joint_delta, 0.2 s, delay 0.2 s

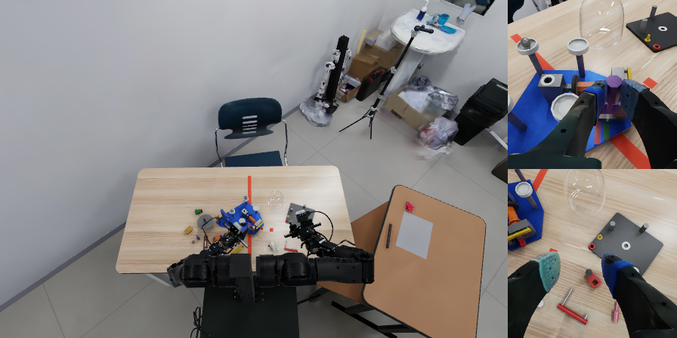R joints 8 94 -57 124 77 -19 6, 261 -214 209, 73 24 -64, 32 -95 1, 34. L joints -10 -32 62 79 -29 3 -20, 281 4 110, 69 -68 -24, -70 -71 0, 13. Camera -172 -30 1359, 53 0 -85, -1 -100 -1

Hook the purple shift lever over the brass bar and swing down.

R500500500500500500500501 L430530502565476523742497
